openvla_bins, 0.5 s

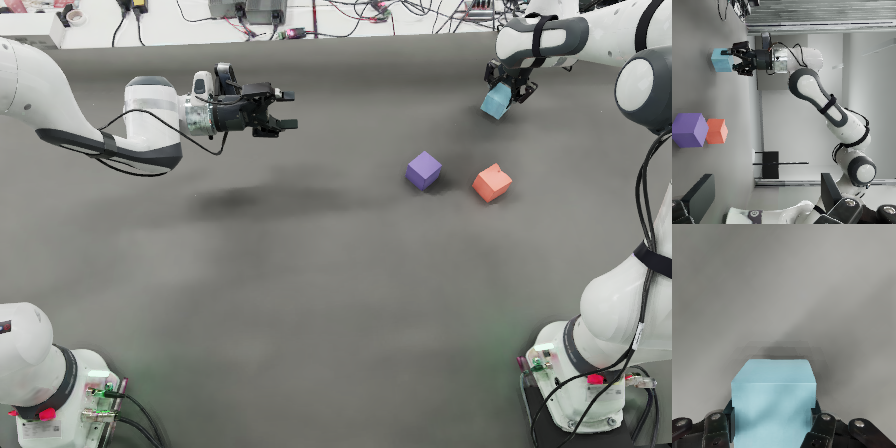R 448 -342 1261, -5 44 90, 75 61 -26, 53. L -85 -243 990, 100 -5 3, 0 -45 -89, 85. Camera 1033, 0 -45 -89

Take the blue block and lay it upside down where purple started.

128 130 132 128 128 127 38 126 129 128 128 128 129 255
